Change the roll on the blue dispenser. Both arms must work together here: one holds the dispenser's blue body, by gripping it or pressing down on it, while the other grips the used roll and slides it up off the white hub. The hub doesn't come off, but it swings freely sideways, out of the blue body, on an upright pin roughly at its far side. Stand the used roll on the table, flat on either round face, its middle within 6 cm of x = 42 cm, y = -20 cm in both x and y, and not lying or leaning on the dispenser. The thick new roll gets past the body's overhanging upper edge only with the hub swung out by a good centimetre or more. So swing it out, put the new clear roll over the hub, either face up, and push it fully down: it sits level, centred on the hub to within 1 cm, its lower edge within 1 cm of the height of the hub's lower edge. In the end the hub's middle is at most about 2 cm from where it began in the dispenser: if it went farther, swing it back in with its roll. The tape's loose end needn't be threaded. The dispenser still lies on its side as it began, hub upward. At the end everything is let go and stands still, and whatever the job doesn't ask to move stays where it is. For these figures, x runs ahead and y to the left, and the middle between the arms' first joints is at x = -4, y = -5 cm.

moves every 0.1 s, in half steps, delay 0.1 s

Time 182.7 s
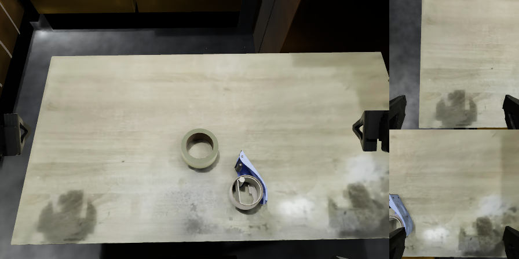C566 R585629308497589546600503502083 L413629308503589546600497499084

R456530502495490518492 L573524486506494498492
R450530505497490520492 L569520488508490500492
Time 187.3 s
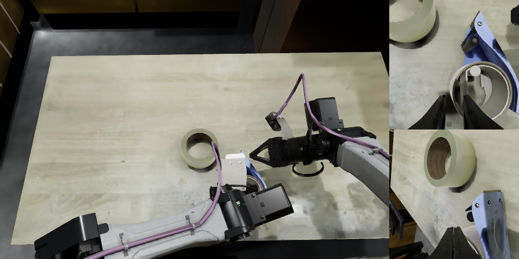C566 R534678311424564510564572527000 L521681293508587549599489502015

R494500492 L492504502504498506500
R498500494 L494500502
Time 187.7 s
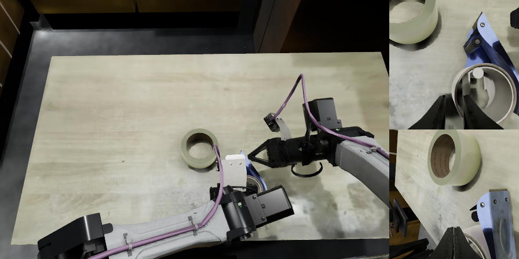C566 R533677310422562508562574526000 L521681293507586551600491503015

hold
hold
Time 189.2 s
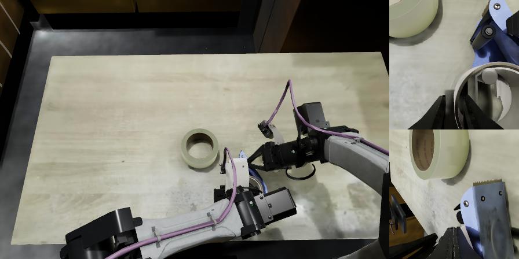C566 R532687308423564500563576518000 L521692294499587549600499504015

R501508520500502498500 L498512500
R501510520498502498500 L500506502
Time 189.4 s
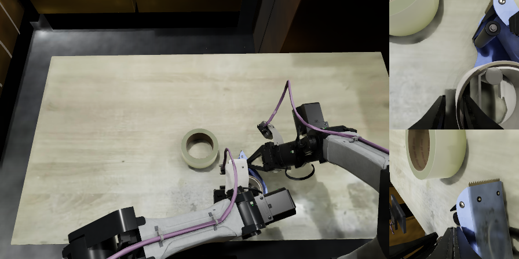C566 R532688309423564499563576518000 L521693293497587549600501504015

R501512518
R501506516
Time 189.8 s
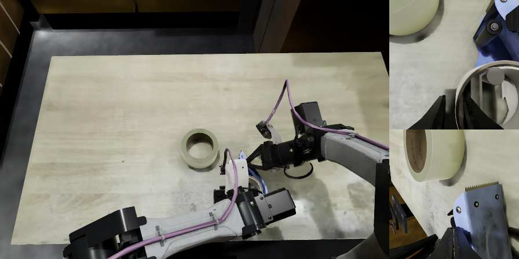C566 R532688309422563498562577517000 L521693294498587549600500504015

R505504514
R505504514
R505504514
R505504512
R505504510
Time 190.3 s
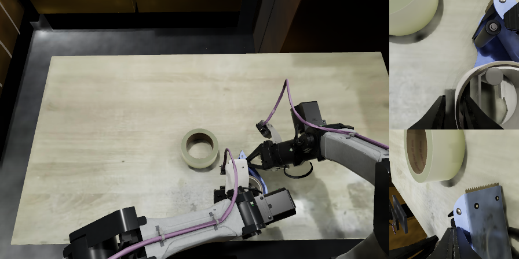C566 R532688310422563498562577517000 L521693294498587549600500504015

R504504508
R504504508
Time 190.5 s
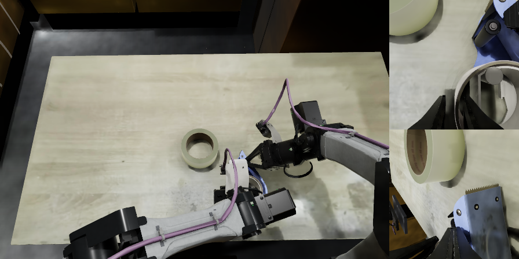C566 R532688310422563498562577517000 L521693294498587549600500504015

R504504506
R504504504
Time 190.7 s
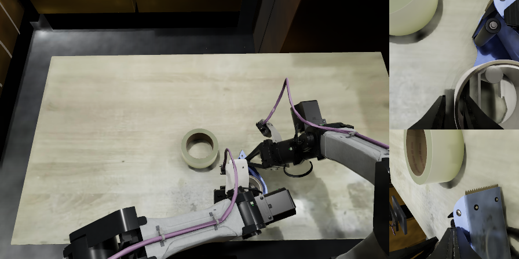C566 R532688310423563499562576517000 L521693294498587549600500504015

R502504502
R502504502
R502504502
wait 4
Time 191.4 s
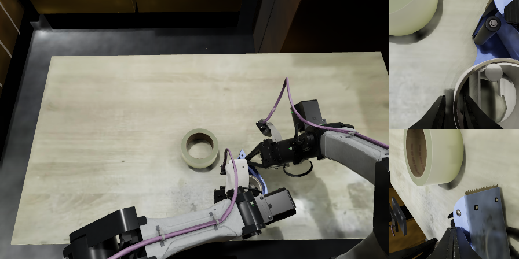C566 R532688311423563499562576517000 L522693294498587549600500504015

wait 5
L500500498498500502485
L500500498500500502485
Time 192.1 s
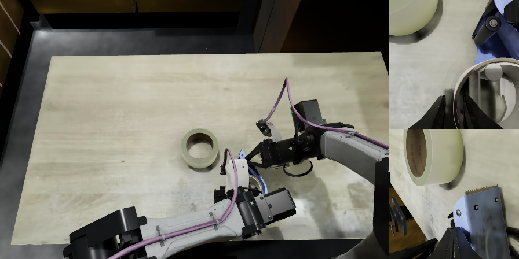C566 R532688311423563499562576517000 L522693294498587550600500504005

L498502496
L498502496
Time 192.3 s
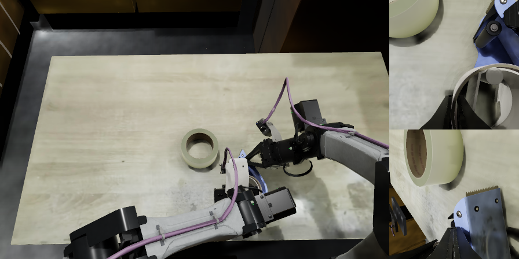C566 R532688311423563499562576517000 L521693294498587549600500505004

L498502496
R500506498 L494496494
R502510498 L490488493496500504496
R502508498 L484478493
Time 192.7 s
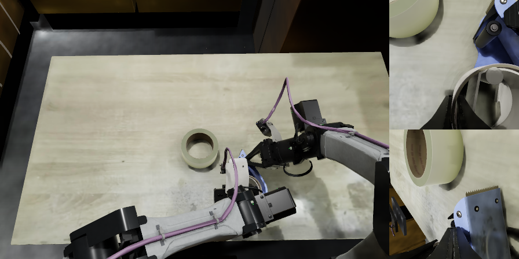C566 R532688311423563499562576517000 L521693294497587549600501505004

R502508498 L480468493
R502508498 L474458493
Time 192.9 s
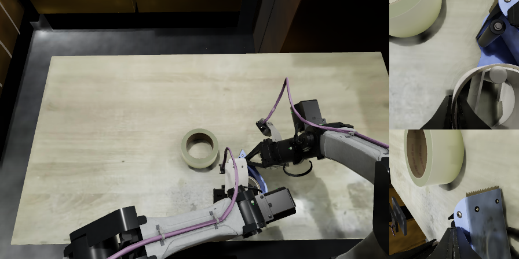C566 R532688311422563499562577517000 L520693294496587549600502505004

R502510498 L466448494
R502508498 L462436496
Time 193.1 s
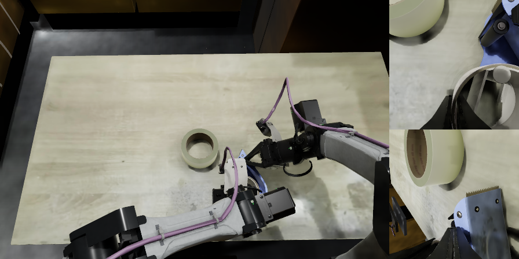C566 R531688311422563499562577517000 L519692294495587548600503505004

R502508498 L462430496498502500496
R502508498 L468430494
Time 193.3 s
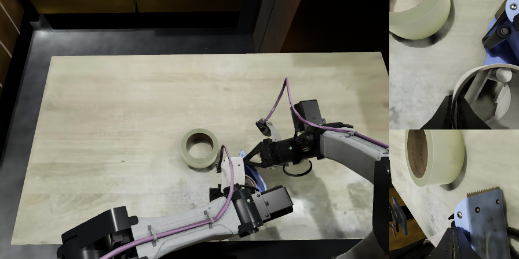C566 R531688311422563499562577517000 L517688294496587548600502505004

R502508498 L474438493
R504508498 L477446491496502504496
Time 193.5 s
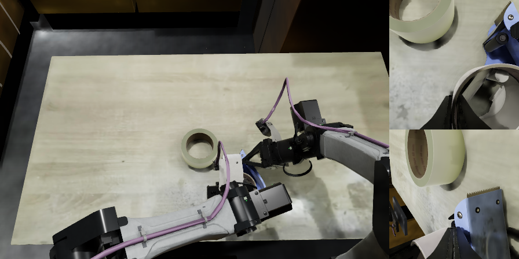C566 R531688311422563499561577517000 L516685294495587549600502505004

R504508498 L486446493498502502496
R504508498 L490446493
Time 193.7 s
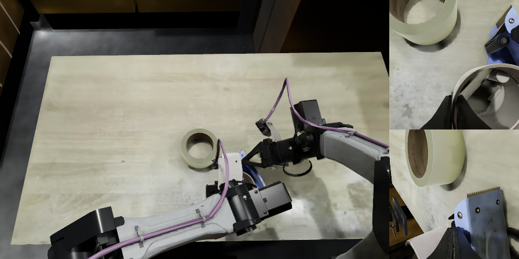C566 R531688311422562499561577517000 L516684294494587548600503505004

R504508498 L494448492500502496496
R504508498 L496448494
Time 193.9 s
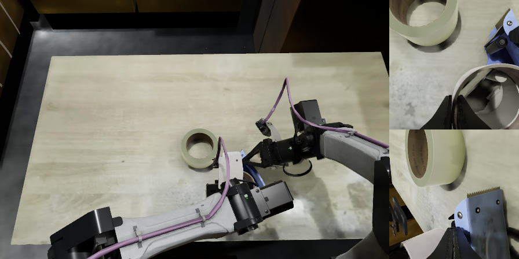C566 R531688311422562499561577517000 L516683294494587548600504505004

R504508498 L498446494500502494496
R502508496 L500444496500502492496
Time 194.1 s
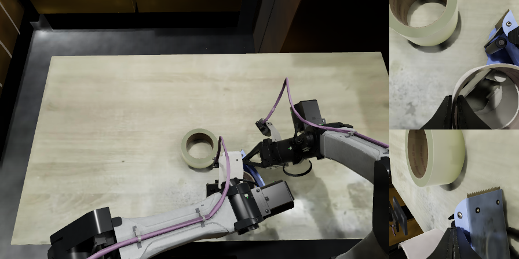C566 R531688311422562499561577517000 L516682294494587548600504505004

R504508496 L500448494500502492496
R504508498 L498454496502502492496
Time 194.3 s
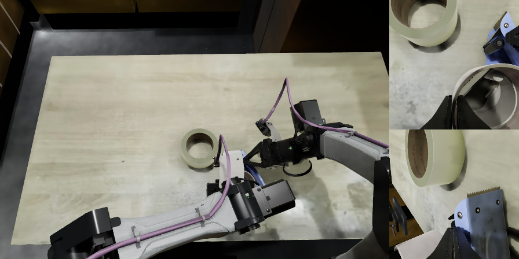C566 R531688311422562499561577517000 L516681294494588548600504505004

R504508498 L498456496502502494496
R502508496 L498456496502502494496
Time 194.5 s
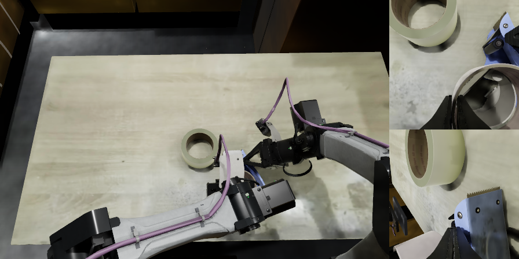C566 R531688311422562499561577517000 L516681294494588548600504505004

R504508496 L498456496502502494496
R504508498 L498456496502502492496
R504508498 L500462496502502494496
